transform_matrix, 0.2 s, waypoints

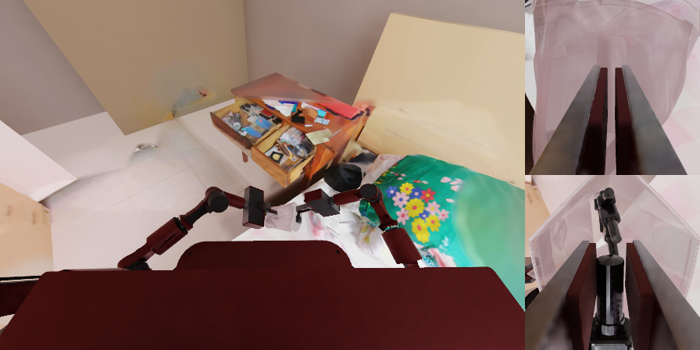R 482 -166 212, 12 74 -66, -5 -66 -75, 14. L 461 -47 219, 5 -79 -62, -100 0 -8, 3. Base. Camera 95 3 938, 63 0 -78, -1 -100 0
right matrix: 0.991 -0.050 0.121 0.482 -0.124 -0.664 0.738 -0.166 0.044 -0.746 -0.664 0.212; gripper: 0.014
left matrix: -0.068 -0.997 0.047 0.461 -0.617 0.005 -0.787 -0.047 0.784 -0.082 -0.615 0.219; gripper: 0.003
base: 0.000 0.000 0.000

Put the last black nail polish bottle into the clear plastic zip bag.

right matrix: 0.991 -0.057 0.125 0.484 -0.131 -0.658 0.741 -0.157 0.040 -0.751 -0.660 0.206; gripper: 0.000
left matrix: -0.068 -0.997 0.047 0.461 -0.615 0.005 -0.788 -0.047 0.785 -0.082 -0.613 0.219; gripper: 0.000
base: 0.000 0.000 0.001
